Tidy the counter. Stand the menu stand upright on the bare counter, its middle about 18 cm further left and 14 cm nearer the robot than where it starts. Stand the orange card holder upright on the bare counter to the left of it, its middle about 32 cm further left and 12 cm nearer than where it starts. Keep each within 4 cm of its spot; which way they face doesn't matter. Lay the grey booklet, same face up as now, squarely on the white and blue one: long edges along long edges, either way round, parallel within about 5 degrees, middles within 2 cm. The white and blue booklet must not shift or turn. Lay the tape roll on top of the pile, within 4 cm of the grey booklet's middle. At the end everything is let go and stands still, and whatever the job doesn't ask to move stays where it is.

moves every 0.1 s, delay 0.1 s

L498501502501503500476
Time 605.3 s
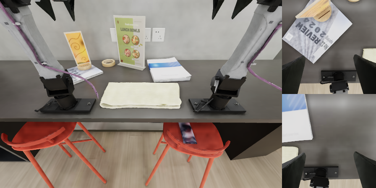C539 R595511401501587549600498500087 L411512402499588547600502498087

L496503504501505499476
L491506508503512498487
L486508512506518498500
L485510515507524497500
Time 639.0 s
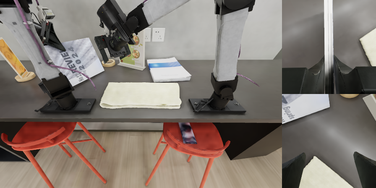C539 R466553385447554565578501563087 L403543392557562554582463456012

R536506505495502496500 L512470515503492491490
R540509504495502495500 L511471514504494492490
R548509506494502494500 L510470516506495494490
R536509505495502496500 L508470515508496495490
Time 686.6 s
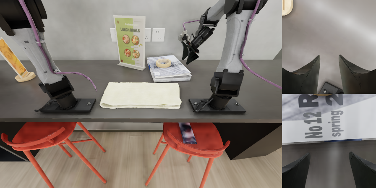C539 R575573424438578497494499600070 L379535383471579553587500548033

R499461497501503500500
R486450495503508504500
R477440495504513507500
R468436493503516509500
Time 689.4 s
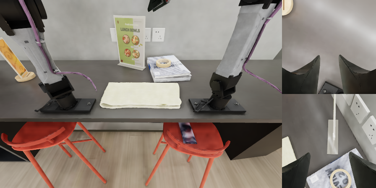C539 R513503420418546535541503591070 L379535383471580553587500548033

R503511513501505495500
R503512512501505495500
R503510511501505495500
R503506507501504497500
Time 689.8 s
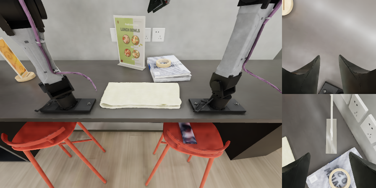C539 R513505422420547537543502590070 L379535383471579553587500548033

R502503505501502498500
R501501502
hold
hold
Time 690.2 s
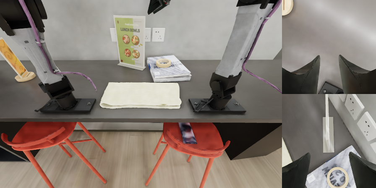C539 R514506423422549539545501589070 L379535383471579553587500548033

hold
hold
R496502501500499500470
R492505503500499500470
R483511507500500500483
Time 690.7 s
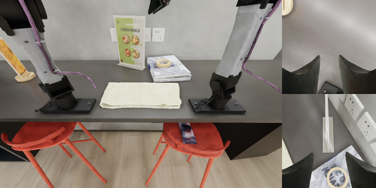C539 R513506424422549539545501589049 L379535383471579553587500548033

R476515511
R473520512
R475521512497502500500
R481516510497502500500
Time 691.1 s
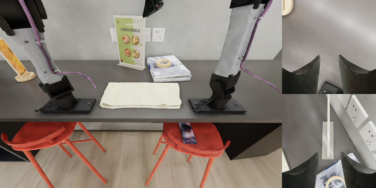C539 R505511427421548538543499590041 L379535383471579553587500548033

R485511508498502500500
R487506507
R488504506
R490505505
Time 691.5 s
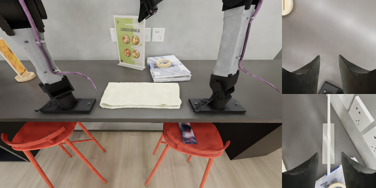C539 R499516429422549538543499590041 L379535383471579553587500548033

R491505505
R494503504
R494502504
R493502504
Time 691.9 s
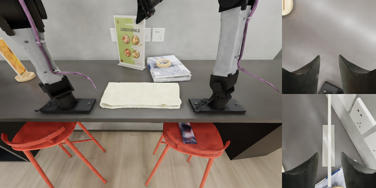C539 R497517431422550538543499590041 L379535383471579553587500548033

R492503504
R494503503
R497502503
R498500502
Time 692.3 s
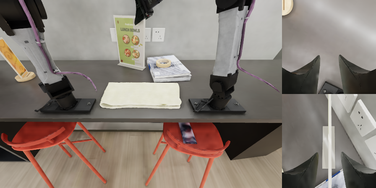C539 R495519431422550538543499590041 L379535383471579553587500548033

R499498501
R499499501
hold
hold
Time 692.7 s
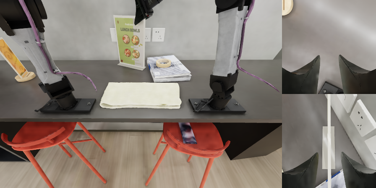C539 R495518432422550538544500590041 L379535383471579553587500548033

hold
hold
hold
R500500500500500500460
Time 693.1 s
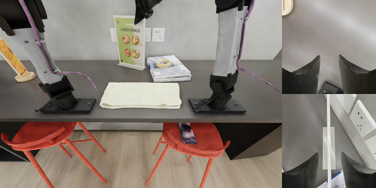C539 R495518432422549539545500589041 L379535383471579553587500548033

R500500500500500500460
R500500500500500500482
hold
hold
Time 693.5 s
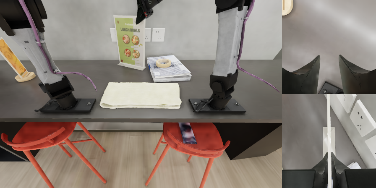C539 R495518432422549539545500589004 L379535383471579553587500548033

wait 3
R499497500
R499494499501500501497
R495477495503499503497
R491461490506498506497
R481458483506498506497
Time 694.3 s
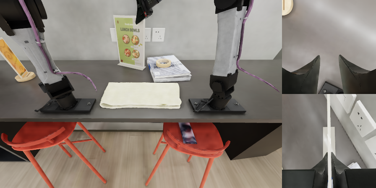C539 R494518432422550539545500589004 L379535383471579553587500548033

R474459477505499506497
R470467471503500505497
R469477471502501504497
R475483477501502504497
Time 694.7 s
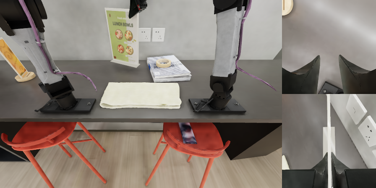C539 R484511424420546538542499591004 L379535383471579553587500548033

R475483480502503504497
R474481481502503504497
R475478482503503505497
R474477480503503505497
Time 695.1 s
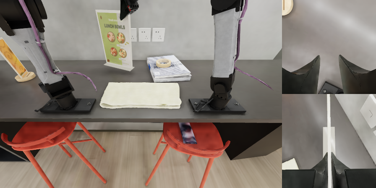C539 R474512415420548537542500591004 L379535383471579553587500548033

R473478478503503505497
R476478481503503505497
R475479480502503505497
R474479480502504505497
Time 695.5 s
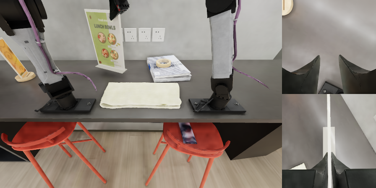C539 R463511407420547536541500591004 L379535383471579553587500548033

R478479483502504505497
R480483484502504505497
R481485486502504505497
R489484493502504505497
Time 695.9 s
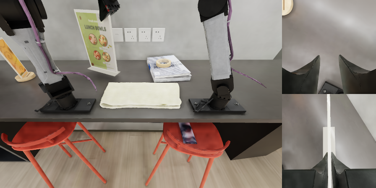C539 R455512400419547536541501591004 L379535383471579553587500548033

R494491497501503503497
R498494501501503503497
R499496502502503502497
R499499501501502502497
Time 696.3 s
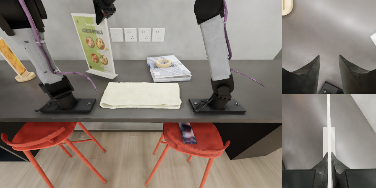C539 R451515397421548537543501590004 L379535383471579553587500548033

R500501499
R501505499500501500497
R501504499
R501503500500501500497
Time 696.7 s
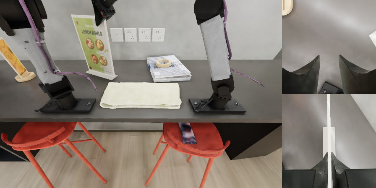C539 R450517397421548538543501590004 L379535383471579553587500548033

R501503500
R502503500500501499497
R502503499
R502502500
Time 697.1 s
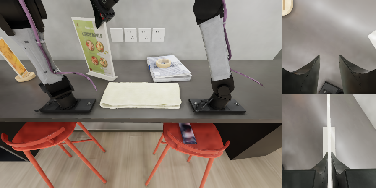C539 R449518397421549537543501590004 L379535383471579553587500548033

R502502500
R502502500
R502502500
R502502500
R502502500
R502502500
R503502500
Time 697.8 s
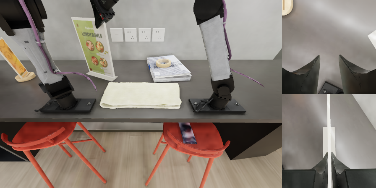C539 R449518397421549538544501590004 L379535383471579553587500548033

R503502500
R503502500
R503502500
R503502500
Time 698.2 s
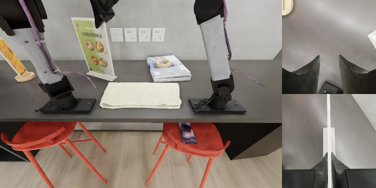C539 R449518397421548538544501590004 L379535383471579553587500548033

R503502500
R503502500
R503502500
R502502500
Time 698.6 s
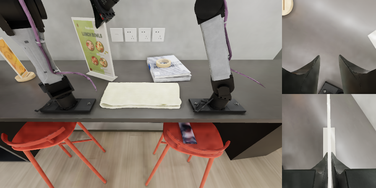C539 R449518397421548538544501590004 L379535383471579553587500548033

hold
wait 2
R500492499501500502540
R499483499502499504540
R505476496502499505540
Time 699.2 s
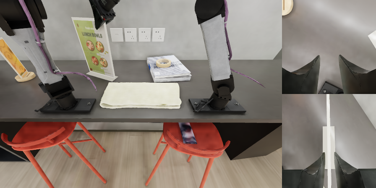C539 R450519397422549538544501590016 L379535383471579553587500548033

R510470492502499506518
R521464487502499506512
R528459484502499506500
R521463487502499506500
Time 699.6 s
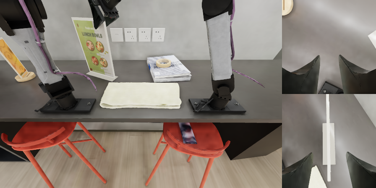C539 R455517394422550538544501590060 L379535383471579553587500548033

R522466486502499506500
R522474486501499504500
R521478487
R517476489501499503500
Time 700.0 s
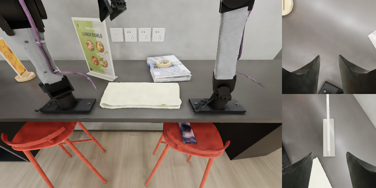C539 R464510390422550538545501590060 L379535383471579553587500548033

R514477490501499503500
R512479492501499503500
R509481493501499504500
R507482494502499504500
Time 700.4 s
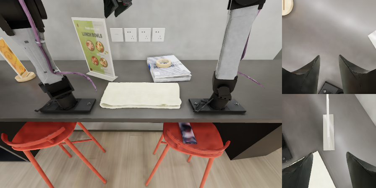C539 R470507387423551538545501589060 L379535383471579553587500548033

R505484494502499504500
R505485495501499503500
R505485495501499503500
R505484494501499503500
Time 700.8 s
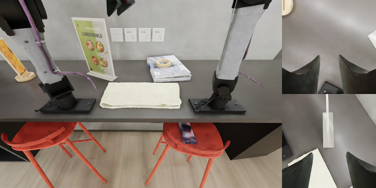C539 R473506386423551538545500589060 L379535383471579553587500548033

R504483495501499504500
R502483496502499504500
R499485497502499505500
R498487498501499504500
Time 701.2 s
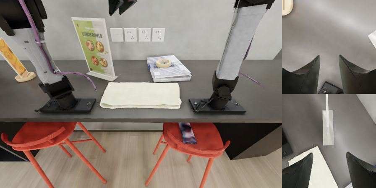C539 R475505385424552538545500589060 L379535383471579553587500548033

R497487498501499504500
R496486498502499505500
R496487498502499504500
R497488498501499504500
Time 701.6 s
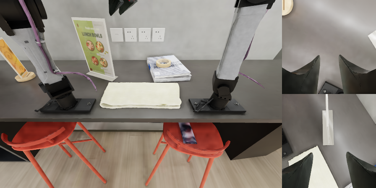C539 R475505385424552538545500589060 L379535383471579553587500548033

R498490499501499503500
R499491500
R499491499
R499494499
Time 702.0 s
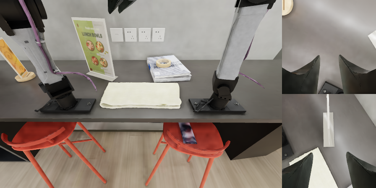C539 R474503385423550539545500589060 L379535383471579553587500548033

R499496500
hold
hold
hold
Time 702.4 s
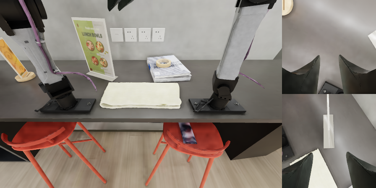C539 R474502385422549539545500589060 L379535383471579553587500548033

R500502500
R500502500
R500502500
R500502500
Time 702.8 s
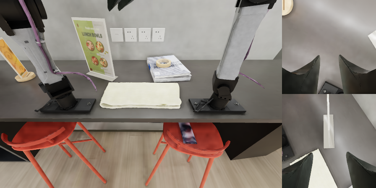C539 R474502385422549539545500589060 L379535383471579553587500548033

hold
R500502500
R500502500
R500502500
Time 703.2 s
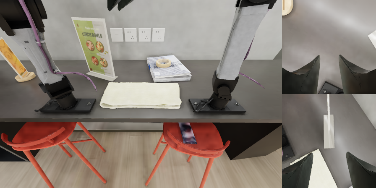C539 R474502384422549539545501589060 L379535383471579553587500548033

hold
hold
R500502500
R500502500
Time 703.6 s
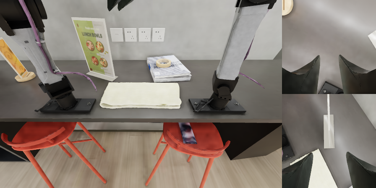C539 R474502384422549539545501589060 L379535383471579553587500548033

hold
R500502500
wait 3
R500502500
done
